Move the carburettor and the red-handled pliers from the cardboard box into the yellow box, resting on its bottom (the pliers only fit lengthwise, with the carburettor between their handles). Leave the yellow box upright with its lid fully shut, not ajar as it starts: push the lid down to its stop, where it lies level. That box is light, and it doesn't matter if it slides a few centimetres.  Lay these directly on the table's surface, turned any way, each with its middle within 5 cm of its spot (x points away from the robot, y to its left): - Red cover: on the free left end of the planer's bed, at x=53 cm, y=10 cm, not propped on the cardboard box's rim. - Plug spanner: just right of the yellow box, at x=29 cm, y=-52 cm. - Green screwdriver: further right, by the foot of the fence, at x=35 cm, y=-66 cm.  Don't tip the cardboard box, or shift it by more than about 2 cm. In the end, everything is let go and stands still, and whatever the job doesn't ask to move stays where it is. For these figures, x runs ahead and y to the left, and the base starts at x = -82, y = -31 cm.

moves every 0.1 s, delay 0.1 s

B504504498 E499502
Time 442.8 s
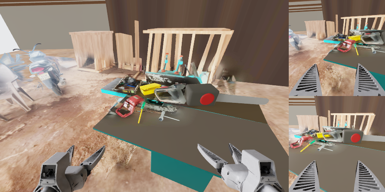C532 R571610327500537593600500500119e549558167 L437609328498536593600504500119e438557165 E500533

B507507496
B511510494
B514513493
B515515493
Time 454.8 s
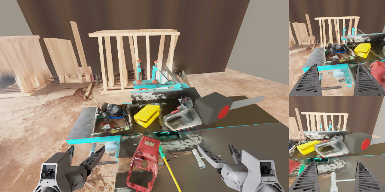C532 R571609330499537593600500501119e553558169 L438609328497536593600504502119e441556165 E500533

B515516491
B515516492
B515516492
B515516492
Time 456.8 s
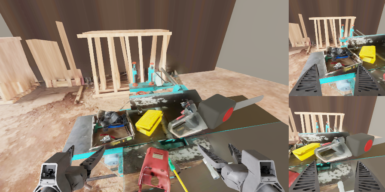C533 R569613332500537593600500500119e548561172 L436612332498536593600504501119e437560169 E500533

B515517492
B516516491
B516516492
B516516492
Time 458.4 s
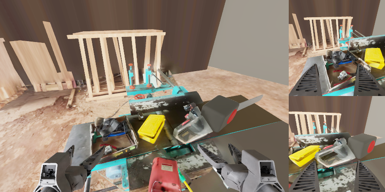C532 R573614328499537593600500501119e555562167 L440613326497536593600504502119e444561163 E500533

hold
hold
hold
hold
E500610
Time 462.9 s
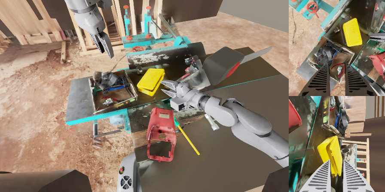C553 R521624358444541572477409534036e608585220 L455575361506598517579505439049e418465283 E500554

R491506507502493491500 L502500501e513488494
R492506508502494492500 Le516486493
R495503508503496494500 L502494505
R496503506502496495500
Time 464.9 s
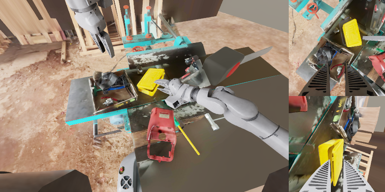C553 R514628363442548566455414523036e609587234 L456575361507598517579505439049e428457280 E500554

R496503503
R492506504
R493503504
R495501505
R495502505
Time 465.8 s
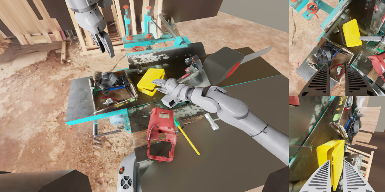C553 R511631366443548566454414523036e605590236 L456575361507598517579505439049e428457280 E500554

R495500504
R497499502
hold
hold
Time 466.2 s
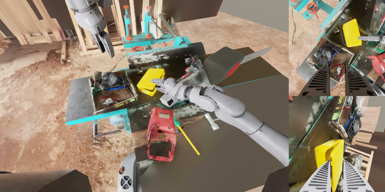C553 R509631367443548566454414523036e604591238 L456575361507598517579505439049e428457280 E500554

hold
R497490501
R495481502500499500500
R490470505
R489466508 Le509495497
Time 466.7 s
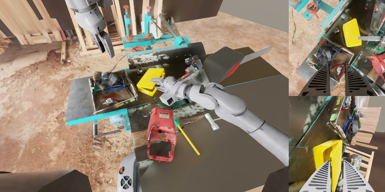C553 R508628367443549566454414523036e603591240 L456575361507598517579505439049e428457280 E500554

R497478520 Le511494496
R508493532 L502498501
R512503531
R508499531
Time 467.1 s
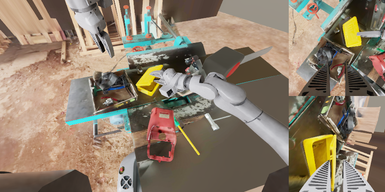C553 R508623375442548566454414523036e602592247 L456575362507598517579505439049e430456279 E500554

R505496535
R503493525 Le511495497
R493481513 Le511495496
R484473507 L501498501
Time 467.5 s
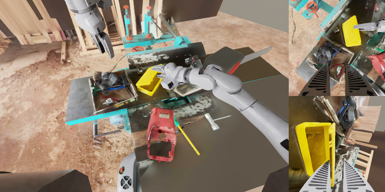C553 R510622385443549566453414523036e599592255 L456575361507598516580505440049e431456279 E500554

R477467508 L497509497499502500500
R476468510 L494520493498504500500
R472476514 L491529491497506500500
R470484518 L490534489497507500500
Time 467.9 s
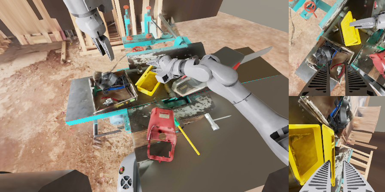C553 R502613387442549565453415523036e594592261 L455580360507599515577504436049e430456279 E500554

R482490514 L493524492497505500500
R484496514 L494524491497505499500
R479503516 L490530490497506499500
R482501513 L492526490497505499500
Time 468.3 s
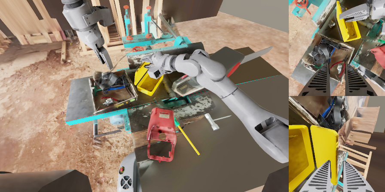C553 R493612392442549565453414522036e588593267 L452590357509599511572502430049e426460282 E500554

R487499512 L493526490497505500500
R488504511 L491531489497507500500
R491503508 L492526489497505500500e489513508
R501489499 L493526489496505499500e488515509
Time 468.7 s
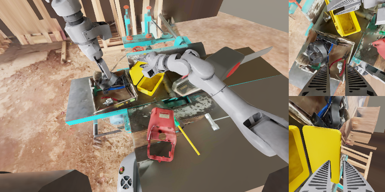C553 R487614396442548565453414522036e582594271 L449600354510599508566499425049e422465286 E500554

R509478491 L490532487496507500500
R510480492 L492527487496505500500
R516484490 L494523488497505500500
R524481488 L492525490497506500500
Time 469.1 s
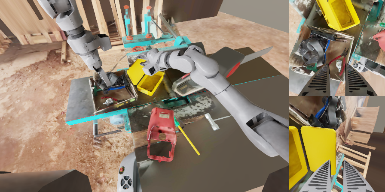C553 R489607393442548566454414522036e585593270 L447610351511599503560496420049e418470289 E500554

R526480486 L492527488496506499500
R530489489 L493525489497505499500e492516508
R534496492 L493523490497505500500e491515507
R538500494 L494522489497505500500
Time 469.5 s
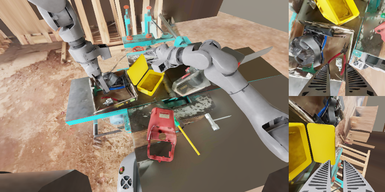C553 R500601390442548566454414522036e592591267 L444619348511599500555493416049e416475292 E500554

R524502494 L495515490497503500500
R524502494 L496511493498502500500
R530499494 L495512494498503500500
R537500495 L494514494498503500500
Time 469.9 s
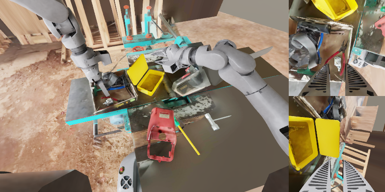C553 R512600389442548566454414522036e600589263 L443625345512599497551491415049e414479294 E500554

R524503495 L495509495
R525502496 L496506495
R532498496 L496505496499502500500e496505501
R539499495 L496506496e496506501
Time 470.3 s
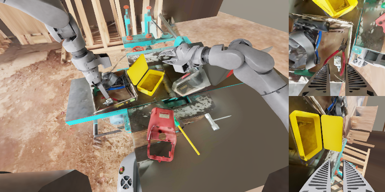C553 R523599389442547566454414522036e606585260 L442628345512599496550490414049e414481295 E500554

R525502495 L497504495
R521495495 L496502495
R525484496 L496501496
R529482496 L496501496
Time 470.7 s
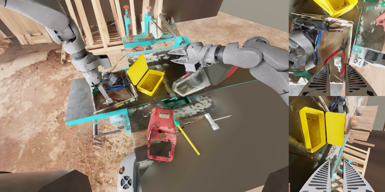C553 R534596388442547566454414522036e612581257 L442629344513599496549490413049e412482295 E500554

R520490497 L497501497
R513489497
R510485498
R509484498
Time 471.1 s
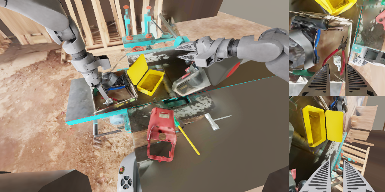C553 R542590387442548566454414522036e616577256 L442629344512599495549490413049e413482295 E500554

R507487499
R506489499
R505490500
R504491500
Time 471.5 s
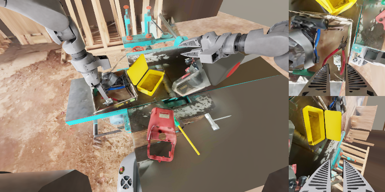C553 R544586387442548566454414522036e617575257 L441629343512599495549490413049e413482295 E500554

R503491500
R503492500
R503492500
R504492500
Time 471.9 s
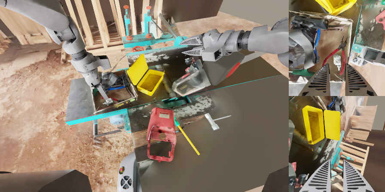C553 R545584386442548566454414523036e618574257 L442629343512599495549490413049e413482295 E500554

R503493500
R501496500
R500497500
R500497500
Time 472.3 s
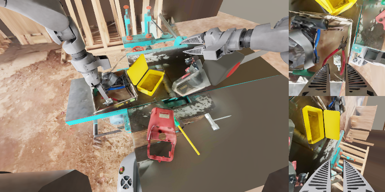C553 R546582386442548566454414523036e618573257 L442629343512599495549490413049e413482295 E500554

R500497500
R500497500
R501498500
hold
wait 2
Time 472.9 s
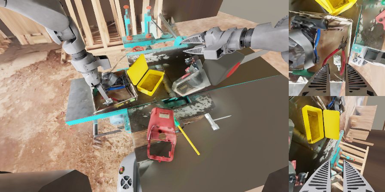C553 R546582387442548566454414522036e619573257 L442629343512599495549490413049e413483295 E500554

hold
L502514499
L503528499
L504533497
L506531497
L505524497
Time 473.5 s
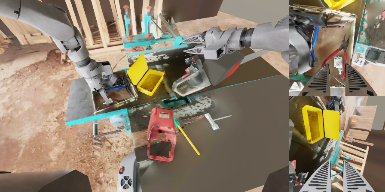C553 R546582387442548566454414522036e619573257 L442639343511599495548490413049e413487298 E500554

L504518497
L504509499499500500460
L503503499499500500460
L502500500500499500470e496503499
